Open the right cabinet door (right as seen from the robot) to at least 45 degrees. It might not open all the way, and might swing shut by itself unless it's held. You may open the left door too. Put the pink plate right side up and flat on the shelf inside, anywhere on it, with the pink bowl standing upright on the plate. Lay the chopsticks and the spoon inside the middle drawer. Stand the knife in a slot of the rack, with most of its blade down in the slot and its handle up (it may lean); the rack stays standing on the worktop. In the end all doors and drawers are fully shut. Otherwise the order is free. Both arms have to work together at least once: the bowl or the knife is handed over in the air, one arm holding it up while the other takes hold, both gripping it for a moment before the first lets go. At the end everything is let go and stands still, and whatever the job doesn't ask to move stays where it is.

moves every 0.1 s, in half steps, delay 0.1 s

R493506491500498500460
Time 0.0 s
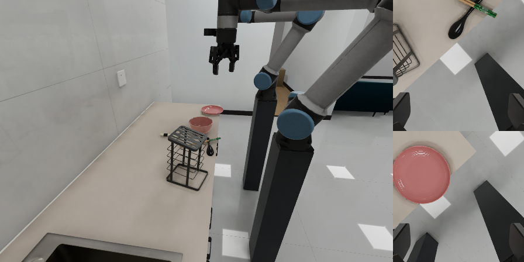C528 R552545614501600499577500564085 L530540448499600500577500564085

R486510482500496500460
R469526460500492500460
R457538444500490500472
R438556419500484500487
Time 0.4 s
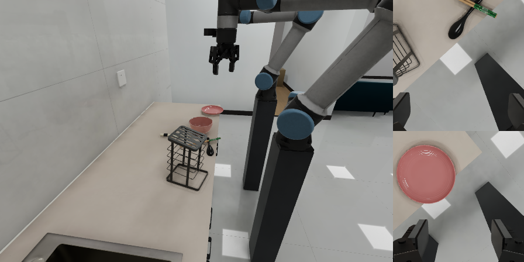C528 R547548608500600500574500567045 L530540448499600500577500564085

R429562406500482498500
R421570395498478498500
R421570395498480498500
R420570397500480500500
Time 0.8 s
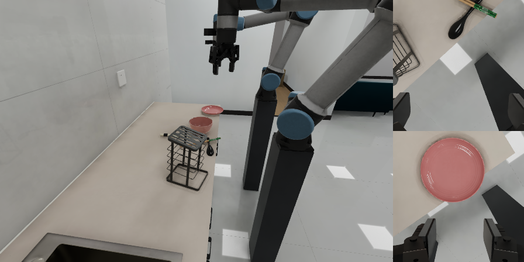C528 R533559591500600499565500576042 L530540448499600500577500564085

R420568397500480500500
R419570395500478500500
R419568395500478498500
R419570395500480498500
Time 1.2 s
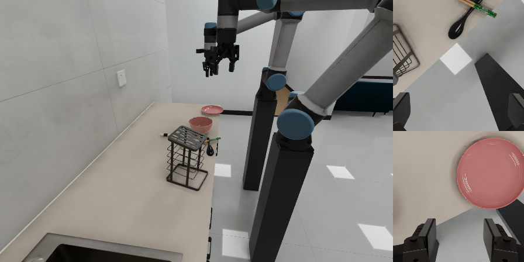C528 R519571572500600500555500584042 L530540448499600500577500564085

R418568397500480500500
R420570397500480500500
R420570397500480500500
R422574397500480498500
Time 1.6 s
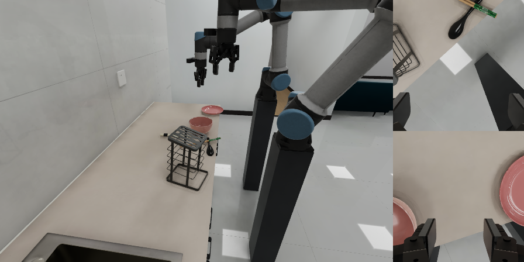C528 R504583554500600500544500590042 L530540448499600500577500564085

R422576399500480500500
R422580399500480500500
R424582402500482500500
R426586404500482498500
